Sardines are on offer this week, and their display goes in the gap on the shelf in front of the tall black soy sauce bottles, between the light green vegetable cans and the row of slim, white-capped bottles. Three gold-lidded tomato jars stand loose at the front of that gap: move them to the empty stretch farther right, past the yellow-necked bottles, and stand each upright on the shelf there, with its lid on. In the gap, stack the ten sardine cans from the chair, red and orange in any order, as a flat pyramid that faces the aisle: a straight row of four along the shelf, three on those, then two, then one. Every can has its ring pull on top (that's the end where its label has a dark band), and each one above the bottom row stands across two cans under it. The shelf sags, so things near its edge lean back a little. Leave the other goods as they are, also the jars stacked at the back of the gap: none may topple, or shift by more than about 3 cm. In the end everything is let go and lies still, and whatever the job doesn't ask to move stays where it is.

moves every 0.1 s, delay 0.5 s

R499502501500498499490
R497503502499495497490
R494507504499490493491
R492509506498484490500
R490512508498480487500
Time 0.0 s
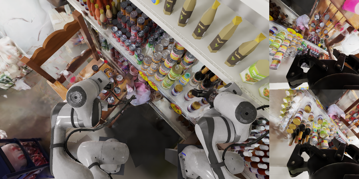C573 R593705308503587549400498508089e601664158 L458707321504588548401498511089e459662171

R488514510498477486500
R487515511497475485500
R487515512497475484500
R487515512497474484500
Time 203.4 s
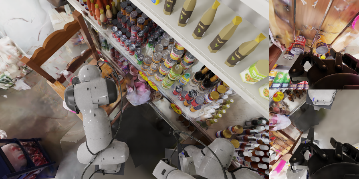C573 R538724208492600499513500401072e655677171 L427814367516589542406501535072e458664292

L498505503
L499505502
L499505501
L499504501
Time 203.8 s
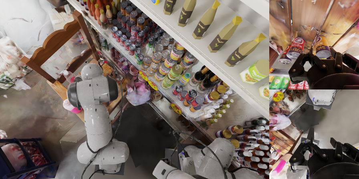C573 R538724208492600499513500401072e655677171 L428820370516589542406501535072e458669296

L499503500
hold
L500500500500500500460
L500499500500500500460
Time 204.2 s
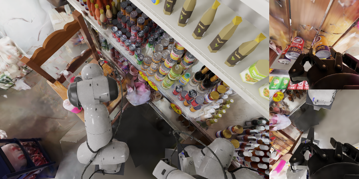C573 R538724208492600499513500401072e655677171 L428820370516589542406500535072e458670296

L500499500500500500460
L500499500500500500460
L500499499500500500460
L500499499500500500460
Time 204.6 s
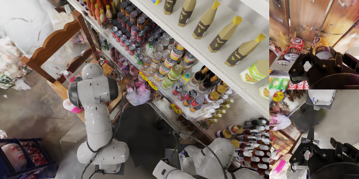C573 R538724208492600499513500401072e655677171 L428821371516589542406500535068e458671297

L500499499500500500460
hold
hold
hold
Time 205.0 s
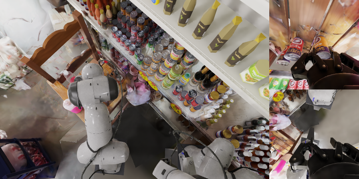C573 R538724208492600499513500401072e655677171 L428821371516589542406500535056e458671297

hold
L500491499
L500483499
L500466499
L500450499
L501440497
L502435494
L503451491
L504469489
L506485489497499499490
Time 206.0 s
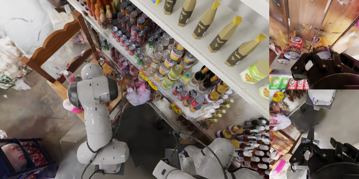C573 R538724208492600499513500401072e655677171 L427819372516589542407499536056e458669295

L505494490496499499490
L504496493497499500490
L503495495
L503495497
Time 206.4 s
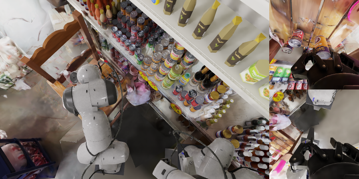C573 R538724208492600499513500401072e655677171 L426803373516588544407499536056e458660288

L502495498
L501496498
L499498499
hold
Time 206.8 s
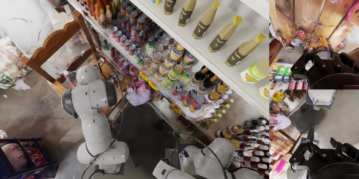C573 R538724208492600499513500401072e655677171 L427802371516589543407500536056e459658286

hold
hold
hold
hold
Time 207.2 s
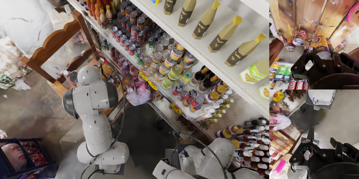C573 R538724208492600499513500401072e655677171 L428801371516589542406500535056e460657285

L510494495499504500490
L521488489499509500490
L532481483499512500490
L540475479500514499490
L544471476500516498490
L533477480500512498490
L533477480500512497490
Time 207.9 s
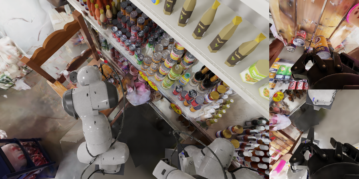C573 R538724208492600499513500401072e655677171 L428801370516590541407500537056e460656284

L535477478500513497490
L540475477499515497490
L534479481500512497490
L536477481500512497490
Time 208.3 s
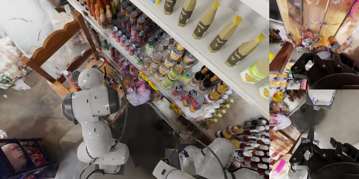C573 R538724208492600499513500401072e655677171 L437795365520591537413499549056e462652278

L538476479500513498490
L541474477499515498490
L534478481499512498490
L535476481500512497490
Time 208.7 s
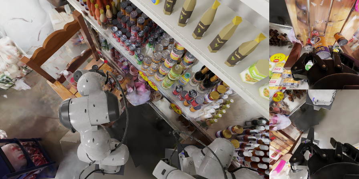C573 R538724208492600499513500401072e655677171 L446790360525591534420500560056e463646270

L536476479500513497490
L540474477499515498490
L533478482499511498490
L535478483499511498490
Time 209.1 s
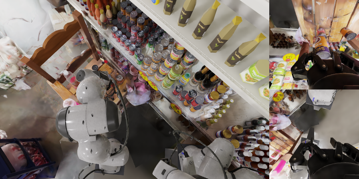C573 R538724208492600499513500401072e655677171 L455784355529591529429500570056e463642262

L538478482499512498490
L543478481499514498490
L535481485500511498490
L537482486500511498490
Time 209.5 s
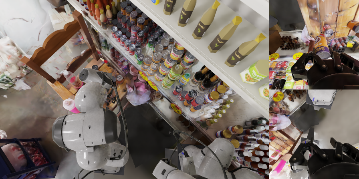C573 R538724208492600499513500401072e655677171 L465779349533591524439501579056e463639253

L539482485499512498490
L544482484498513498490
L536484488499510498490
L538485490499510498490
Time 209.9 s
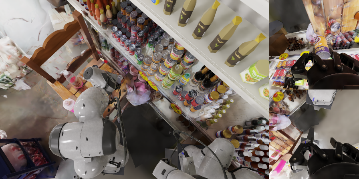C573 R538724208492600499513500401072e655677171 L475773345535591519449502586056e463638246

L540486490499511499490
L546486489498512499490
L538488492498509499490
L540489495498509499490
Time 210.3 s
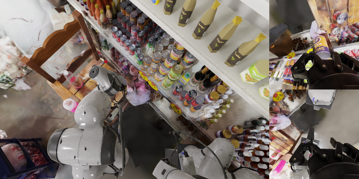C573 R538724208492600499513500401072e655677171 L486769341538591515460502592056e463637240

L542489497498509498490
L548489498498511498490
L540490500498509499490
L542492501498509499490
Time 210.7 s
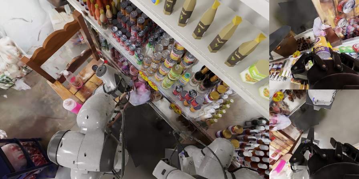C573 R538724208492600499513500401072e655677171 L497766337539591510470502595056e463636238

L544494501498509499490
L549495501498510499490
L541497503497508499490
L543497503497508499490
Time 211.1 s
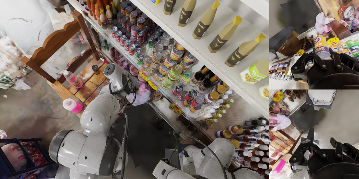C573 R538724208492600499513500401072e655677171 L510764334540591506480503598056e465636237

L545497504497509500490
L551497503497510500490
L543498504497508500490
L545498503497508499490
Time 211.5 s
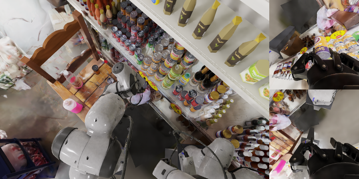C573 R538724208492600499513500401072e655677171 L520762333541591503488502599056e466636237

L546498503497509499490
L551497502497510499490
L543498503497508500490
L545499503496509500490
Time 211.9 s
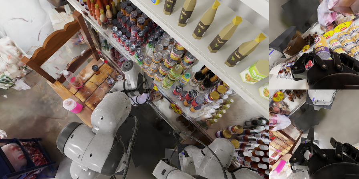C573 R538724208492600499513500401072e655677171 L531760332541591499496503600056e469637240

L547499503496509500490
L552498502496510500490
L544499503497508500490
L546499503497509500490
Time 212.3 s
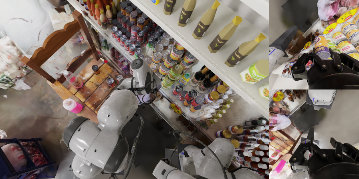C573 R538724208492600499513500401072e655677171 L543759331541591496504503600056e472638244

L547500502496509500490
L552499502496510500490
L544500503496508499490
L546504504496507499490
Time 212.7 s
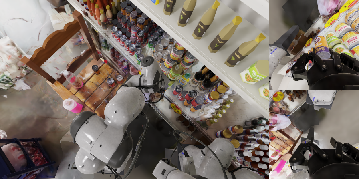C573 R538724208492600499513500401072e655677171 L554758330540591492513503599056e476639247

L547509506496507500490
L545510506497506500490
L547515508497505500490
L544518509497503500490
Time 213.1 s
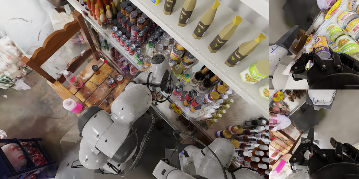C573 R538724208492600499513500401072e655677171 L566756329538592488521504598056e480641252

L539518510497502500490
L534519510497501499490
L529519510
L525518509
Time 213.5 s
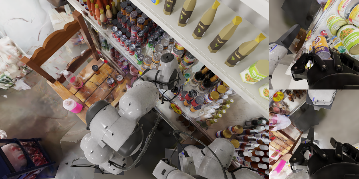C573 R538724208492600499513500401072e655677171 L578758329537592485528504596056e486644257

L522516508
L519512507
L516511506
L513511505
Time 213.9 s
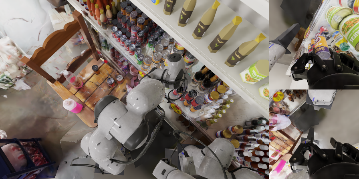C573 R538724208492600499513500401072e655677171 L586762330537591483529506595056e491648262

L512513504
L511514503
L511513503
L510510503
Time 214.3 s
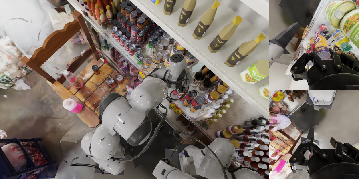C573 R538724208492600499513500401072e655677171 L589765331537591483529506595056e494650265

L510507504
L509505504
L509504504
L509504504
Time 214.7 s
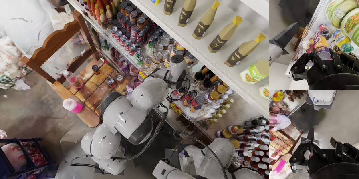C573 R538724208492600499513500401072e655677171 L590767331537591483529506596056e495651266

L508504503
L506504503
L504502502
hold
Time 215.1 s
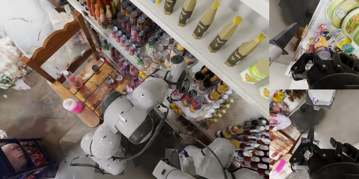C573 R538724208492600499513500401072e655677171 L591768331537591483529506596056e495652267

hold
L499498499
L498498498
L498499498
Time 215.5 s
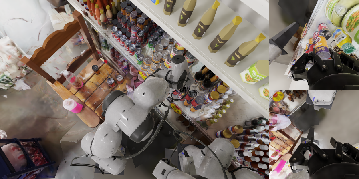C573 R538724208492600499513500401072e655677171 L592769332537591482529507595056e496653268

L498499498
L498499498
L498499497
L498499497
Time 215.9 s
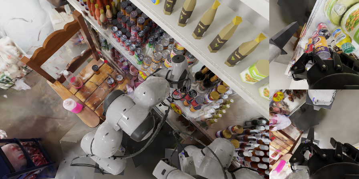C573 R538724208492600499513500401072e655677171 L593770332538591482529507595056e497653269

L498499497
L498499498500500500516
L498499498500500500516
L498499498500500500516
L498499498500500500509
L498500498
L498501498
